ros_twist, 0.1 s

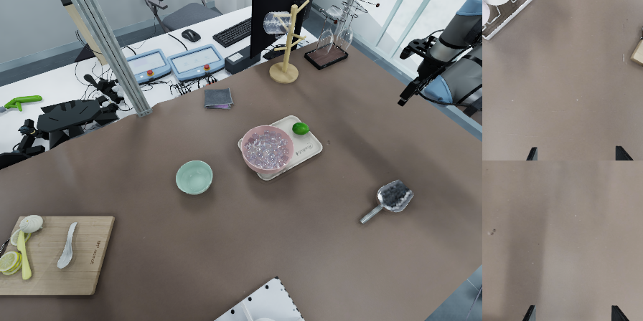R 342 -840 205, -5 -1 -100, 8 -100 1, 87. L 395 839 223, 4 0 -100, -2 -100 0, 88. Camera 153 -21 799, 42 -26 -87, -52 -85 0

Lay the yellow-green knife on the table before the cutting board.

right_twist: {linear: {x: 0.000, y: 0.000, z: 0.000}, angular: {x: 0.00, y: 0.00, z: 0.00}}
right_gripper: {position: 0.088}
left_twist: {linear: {x: 0.051, y: -0.121, z: -0.045}, angular: {x: 0.00, y: 0.00, z: 0.00}}
left_gripper: {position: 0.048}
